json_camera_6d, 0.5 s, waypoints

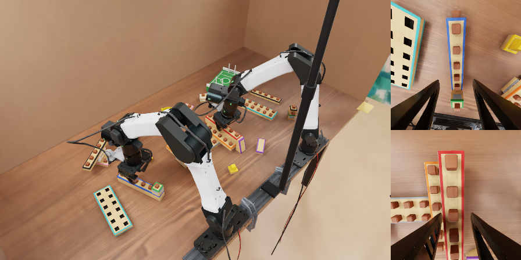R 122 -18 1229, -11 55 83, 76 -49 43, 51. L -206 164 1018, 1 72 69, 46 -62 64, 59. Camera 912, 0 -71 -70
{"right": {"position": [0.122, -0.018, 1.229], "rotation": [-0.640, -0.676, 0.364, 0.760, -0.490, 0.426], "gripper": 0.051}, "left": {"position": [-0.206, 0.164, 1.018], "rotation": [-0.887, -0.314, 0.339, 0.462, -0.618, 0.636], "gripper": 0.059}}

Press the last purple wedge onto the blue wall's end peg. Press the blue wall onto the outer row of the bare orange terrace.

{"right": {"position": [0.137, -0.047, 1.169], "rotation": [-0.678, -0.648, 0.346, 0.720, -0.492, 0.490], "gripper": 0.052}, "left": {"position": [-0.206, 0.169, 1.023], "rotation": [-0.887, -0.325, 0.328, 0.462, -0.623, 0.631], "gripper": 0.059}}
